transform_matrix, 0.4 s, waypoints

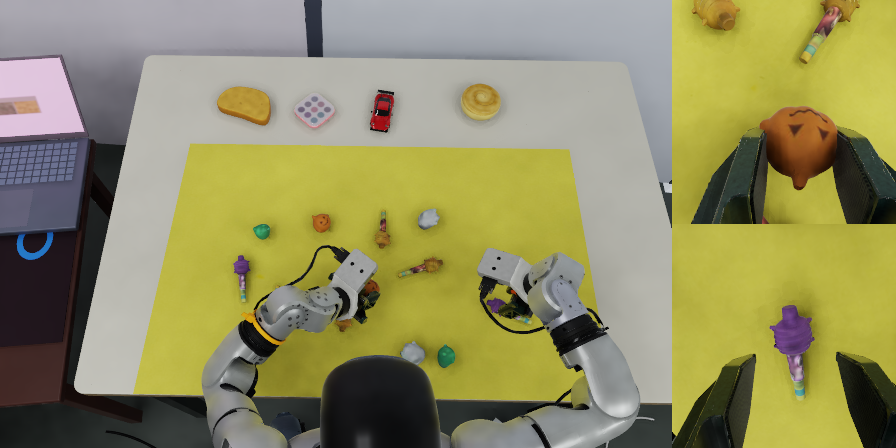R 268 -264 62, 8 15 -98, 86 -51 -1, 46. L 298 -25 47, 43 -57 -70, -69 -71 15, 30. Camera -10 42 972, 43 -1 -90, -2 -100 0
right matrix: 0.501 0.862 0.083 0.268 0.848 -0.507 0.152 -0.264 0.173 -0.006 -0.985 0.062; gripper: 0.046
left matrix: 0.586 -0.687 0.429 0.298 -0.419 -0.710 -0.566 -0.025 0.693 0.152 -0.704 0.047; gripper: 0.030

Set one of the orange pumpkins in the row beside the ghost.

right matrix: 0.500 0.862 0.084 0.268 0.848 -0.507 0.153 -0.264 0.174 -0.006 -0.985 0.063; gripper: 0.047
left matrix: 0.498 -0.799 0.337 0.232 -0.489 -0.580 -0.652 -0.033 0.716 0.160 -0.679 0.051; gripper: 0.000
